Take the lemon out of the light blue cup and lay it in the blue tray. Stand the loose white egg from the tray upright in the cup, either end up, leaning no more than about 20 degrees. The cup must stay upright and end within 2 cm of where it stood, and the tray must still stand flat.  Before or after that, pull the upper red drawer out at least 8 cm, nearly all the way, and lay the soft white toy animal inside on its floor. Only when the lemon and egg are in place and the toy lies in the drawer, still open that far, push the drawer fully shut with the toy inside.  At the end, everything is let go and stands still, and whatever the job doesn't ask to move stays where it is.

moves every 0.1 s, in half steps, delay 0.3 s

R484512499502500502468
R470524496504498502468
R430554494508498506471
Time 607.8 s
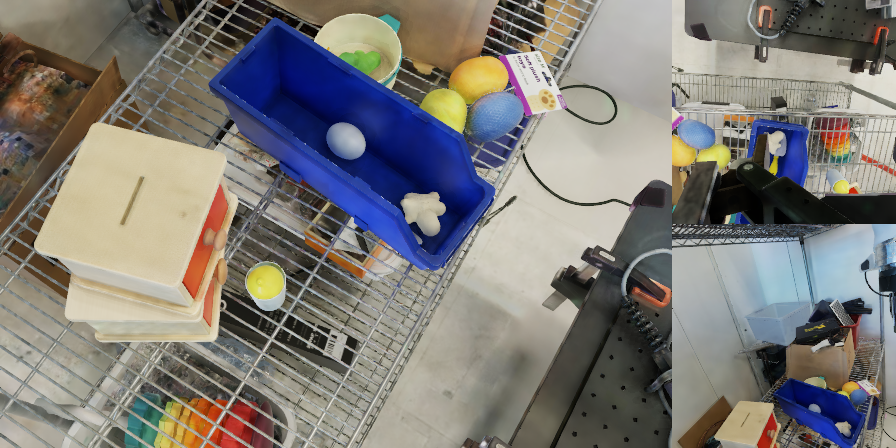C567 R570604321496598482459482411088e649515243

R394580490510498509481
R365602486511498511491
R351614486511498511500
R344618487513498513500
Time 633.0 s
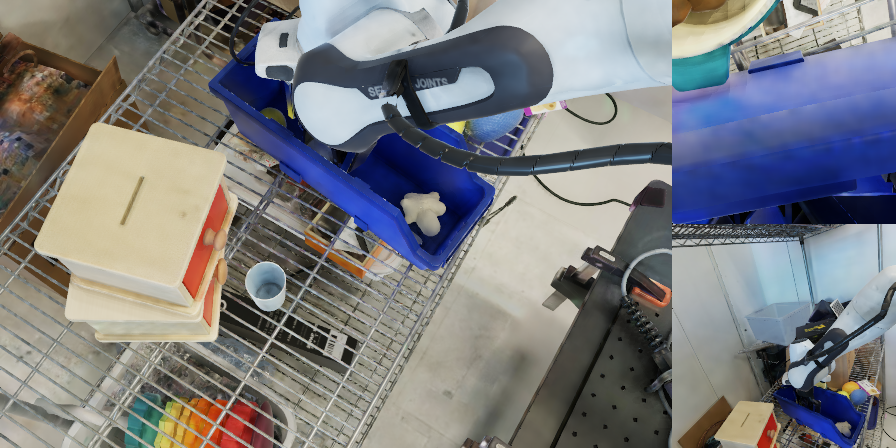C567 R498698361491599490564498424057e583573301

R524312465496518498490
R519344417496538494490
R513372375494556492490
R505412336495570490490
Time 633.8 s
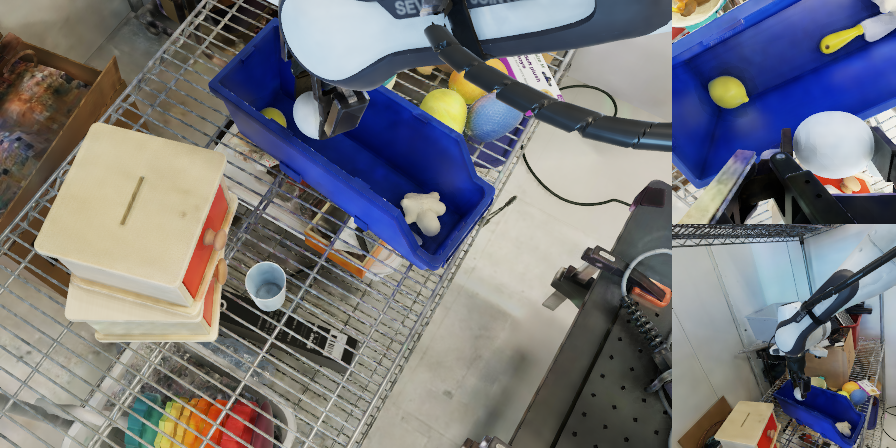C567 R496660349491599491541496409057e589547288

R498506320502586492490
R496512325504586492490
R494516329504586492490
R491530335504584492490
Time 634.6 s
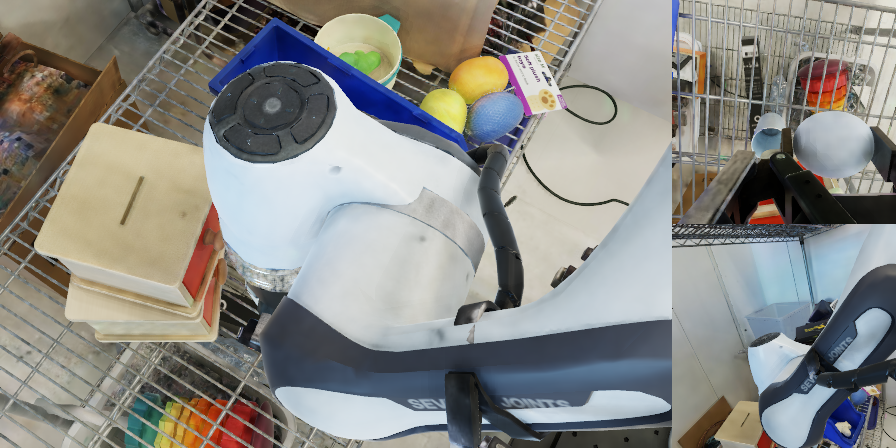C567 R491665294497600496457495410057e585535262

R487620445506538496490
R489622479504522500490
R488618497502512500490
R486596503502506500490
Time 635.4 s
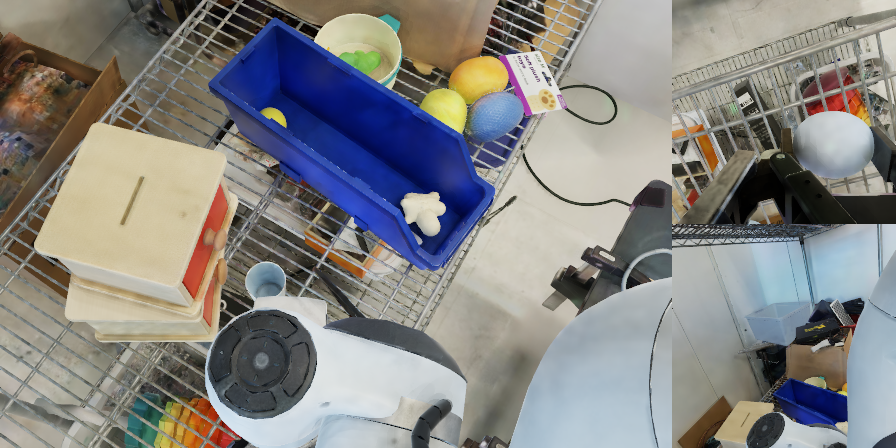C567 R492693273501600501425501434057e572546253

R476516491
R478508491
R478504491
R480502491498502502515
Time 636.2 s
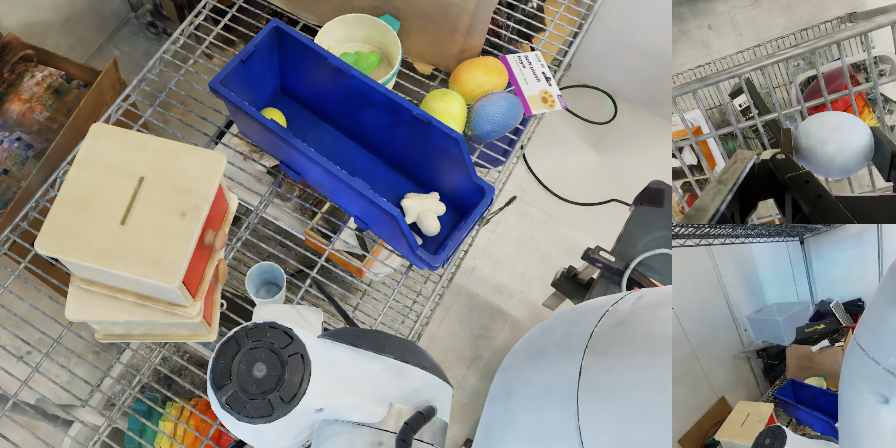C567 R490699274501600501425502434060e569551253

R500474500
R502452504494508500500
R506432504488518501500
R514432505476538501500
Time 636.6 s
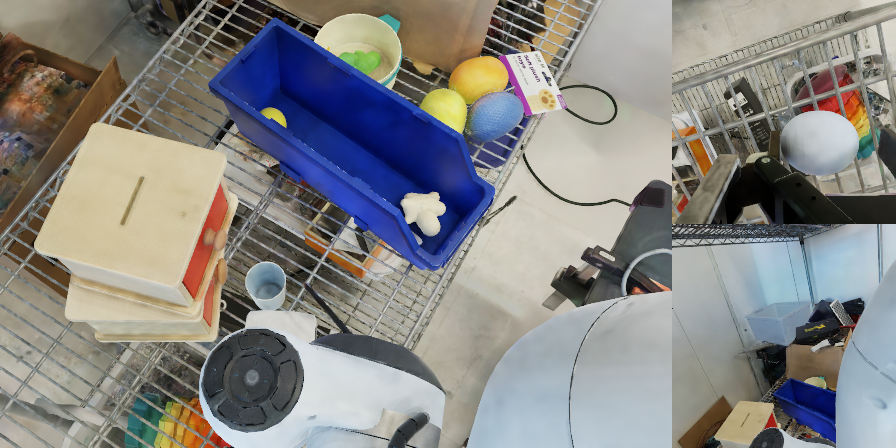C567 R488700272500600501425501434072e568552253

R524442505468552500500
R532458506460566500500
R536474506456572500500
R538482502452576499500
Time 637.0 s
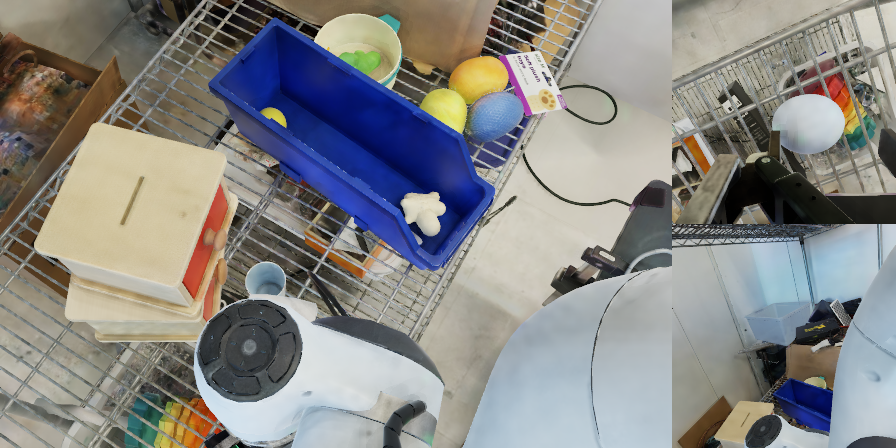C567 R486694273497600495418494444072e570550256

R538484498452576499500
R536482496452576501500
R532482496452576501500
R530482498454576501500
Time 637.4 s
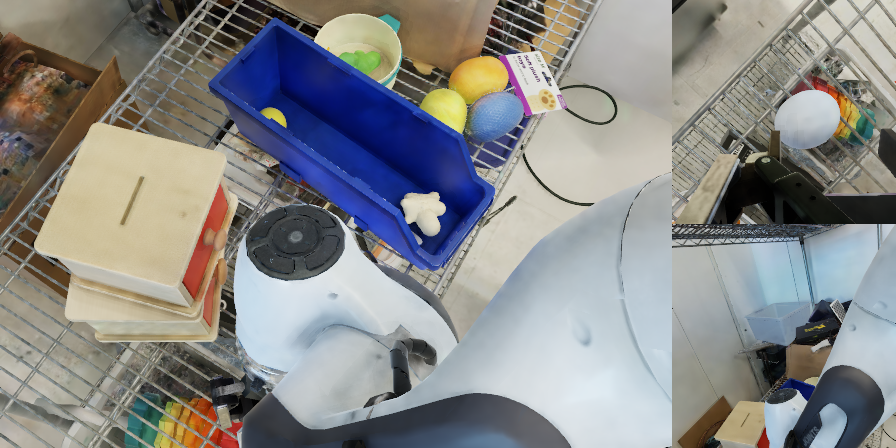C567 R487692276488596476403484481072e573548264

R528482502456576502500
R528486504458578502500
R528488504458578504500
R528492504460574504500
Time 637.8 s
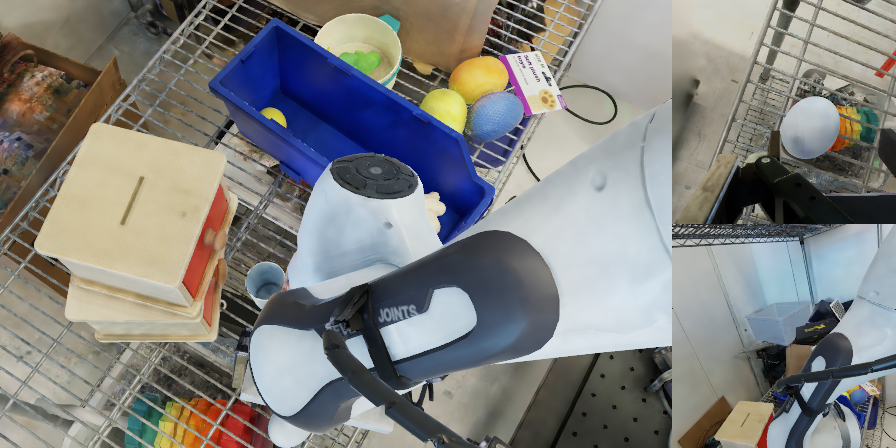C567 R488692276476589461404482520072e577548273

R528494504460570504500
R526498503470554502500
R524498501478540501500
R520498499490522501500
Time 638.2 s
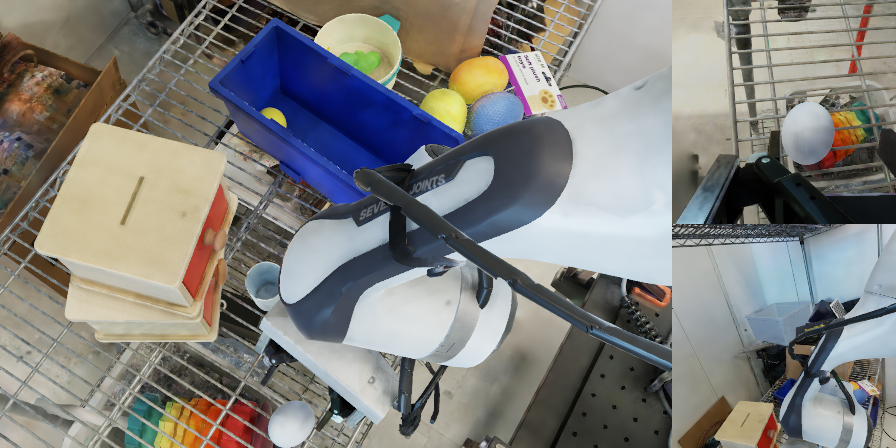C567 R490690278453577456425492565072e582548282

R516498493496508500500
R515498491
R515498491
R516498493
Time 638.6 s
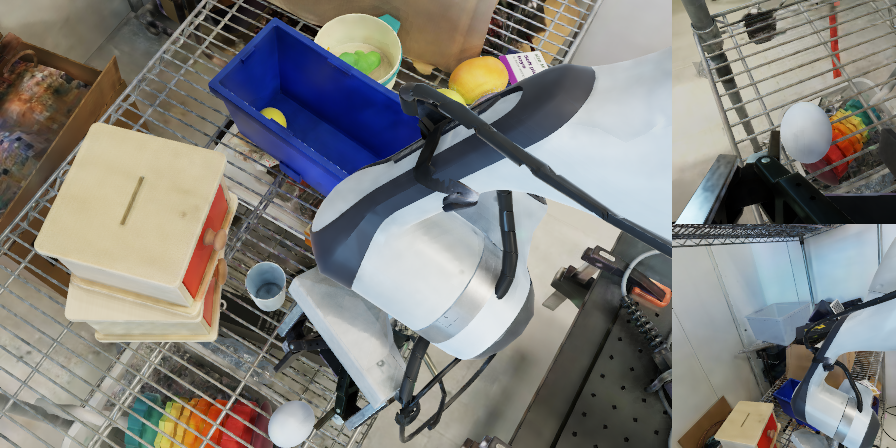C567 R491690279443570458441501581072e585549287

R516498495
R516498497
R512496497
R510494501
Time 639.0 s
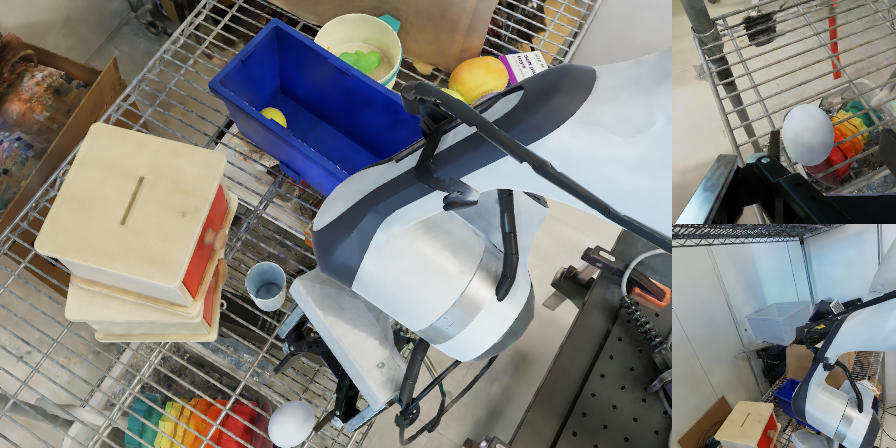C567 R491690278443570458442501581072e586549287

R506492500
R504492502
R500494500
R500496500
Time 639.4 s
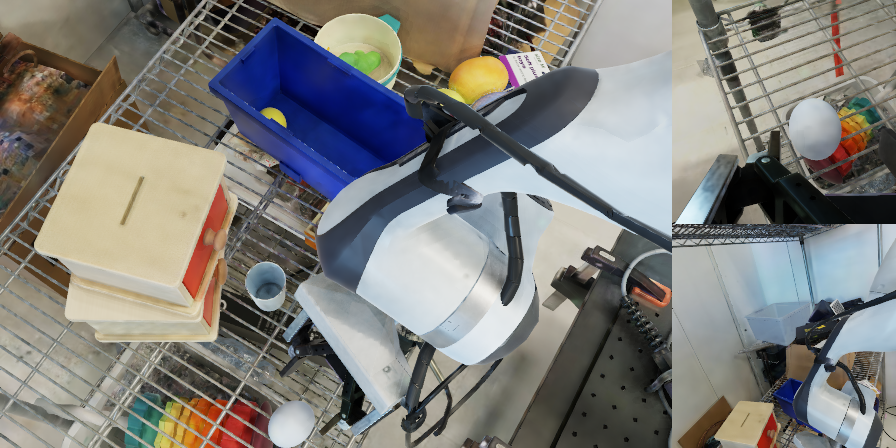C567 R492691278443571458441501581072e586549287

hold
hold
hold
hold
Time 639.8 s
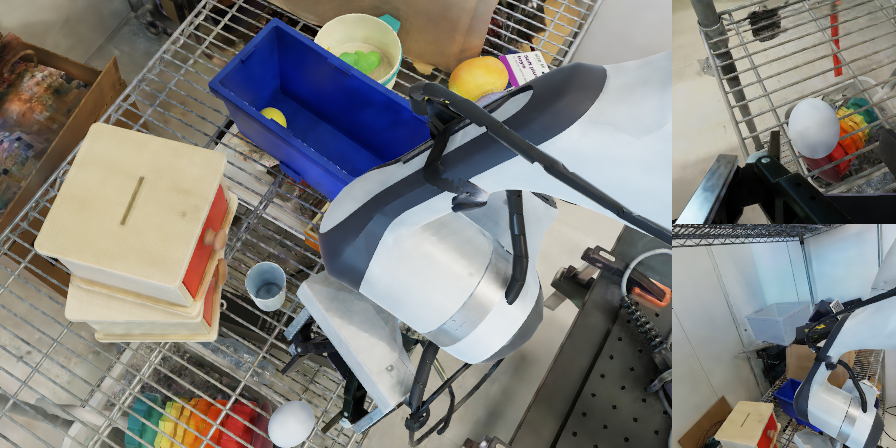C567 R493690278443571458441500581072e586548287

R496512496500498500494
R494522492500494500494
R489542485500490500495
R483560477500486500500
R475568475500486500500
R467570478500488500500
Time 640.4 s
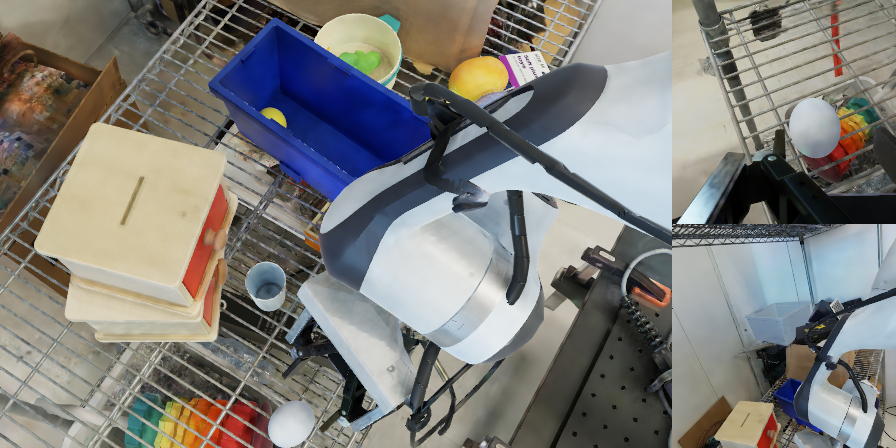C567 R493690278444571458440500580066e586548287

R467560486500492500500
R470550494
R478538503
R482530507
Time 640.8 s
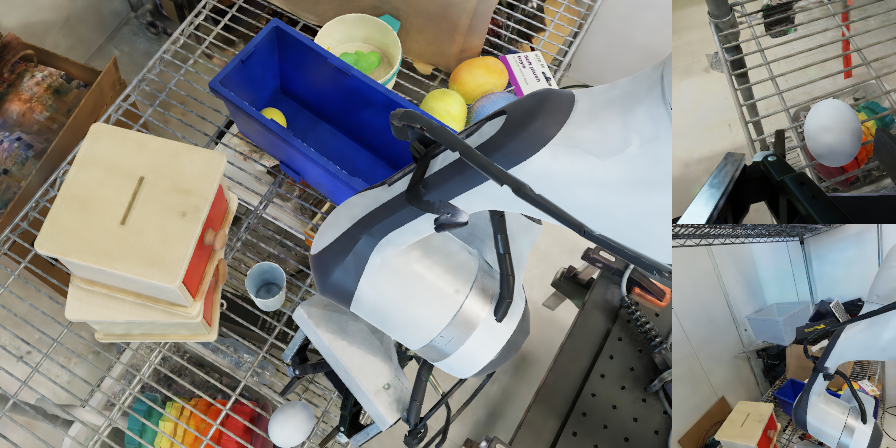C567 R492695274445571455437501578066e583552288

R486524507
R488522507
R490522505
R490522505
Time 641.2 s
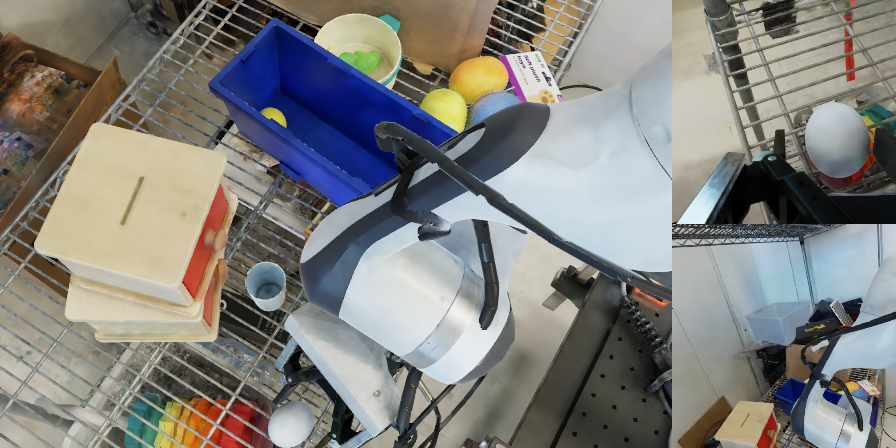C567 R490698273445570454437501577066e581555289

R492520504502498498460
R494516502500498498460
R496510502500500498460
R498504502500502498460
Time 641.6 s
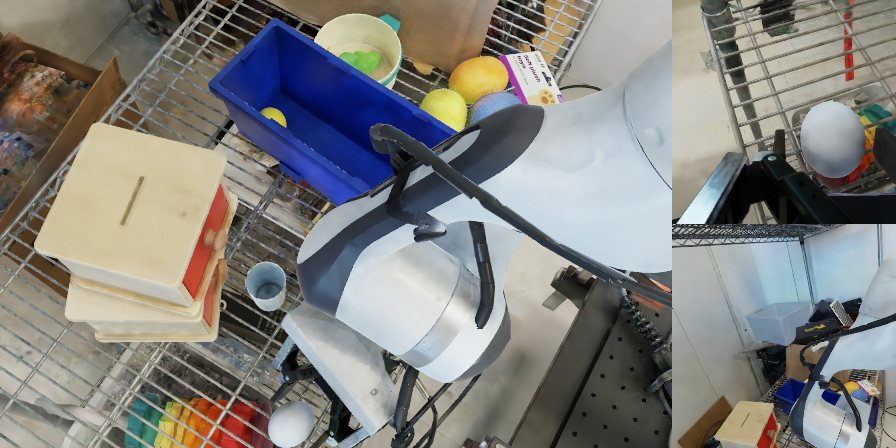C567 R489699273446570454436500577064e581556289

R500500502498502498460
R504500500498502498460
R504500500500502498460
hold
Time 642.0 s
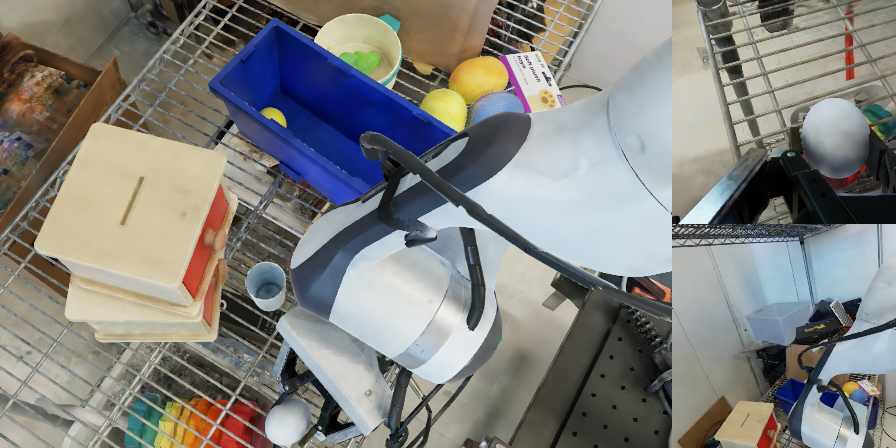C567 R488701274446571454435500576046e579558289

hold
hold
hold
hold
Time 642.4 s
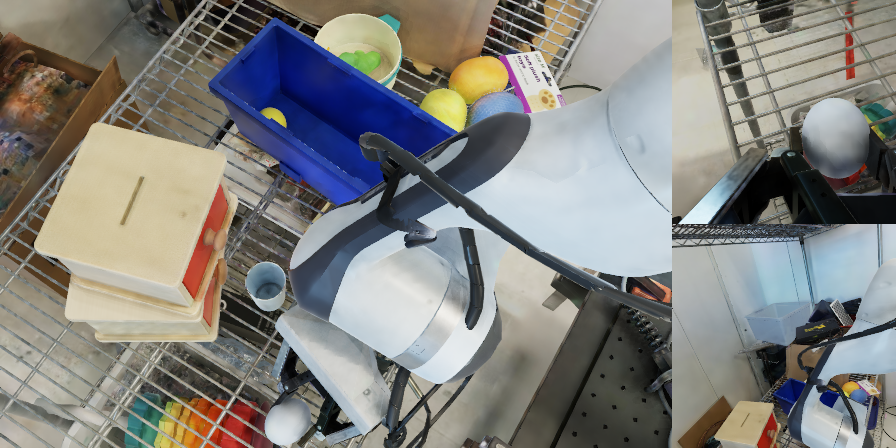C567 R488701274446571454435500576046e579558288

R504488500504496500490
R504478500508494500490
R504444500516484503490
R504410500526474503490
R504386506538460506490
R507374512548450507490
R511388521558442507490
R515406527564436508490
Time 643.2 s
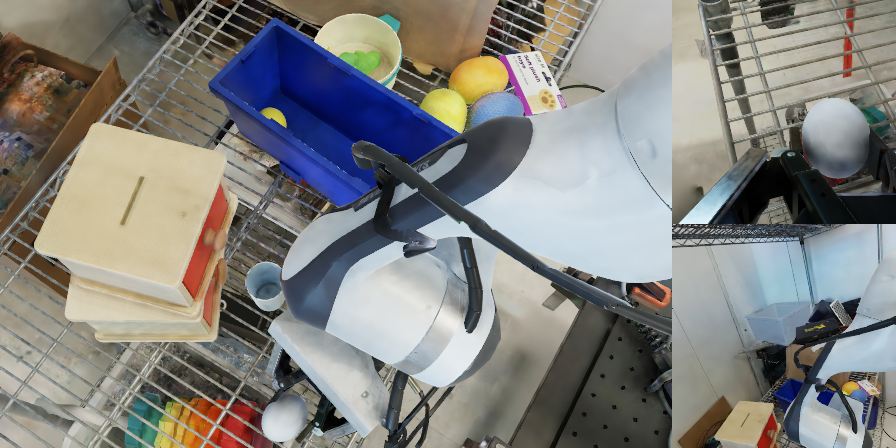C567 R487697275449574456430493571046e580555286

R518426531568432508490
R520440535570428508490
R522452543570426508490
R523460551572424508490
